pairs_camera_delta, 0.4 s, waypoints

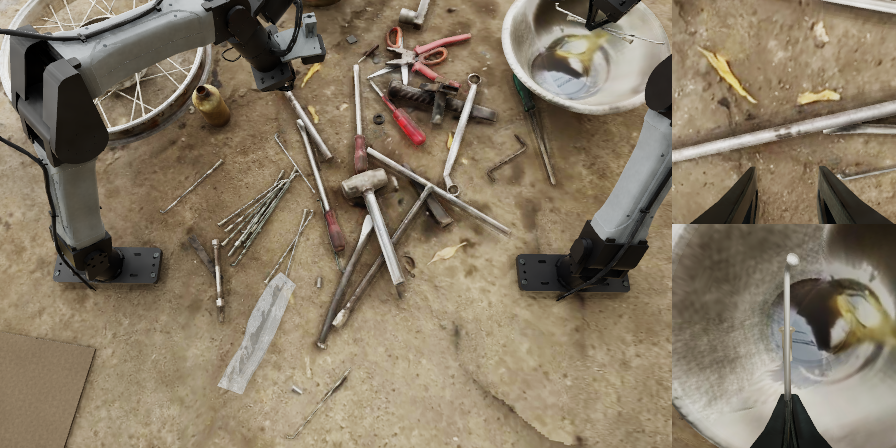R 466 -366 728, -1 23 97, 75 -64 16, 2. L -98 -284 781, 25 6 97, 29 95 -13, 36. Camera 767, -1 -29 -96

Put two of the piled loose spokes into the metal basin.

R: position x=+27 y=+11 z=+80 rotation rx=-4.2 ry=+2.9 rz=+3.1 grip=-2 | L: position x=+101 y=+20 z=+13 rotation rx=-1.5 ry=+6.8 rz=-5.0 grip=+1
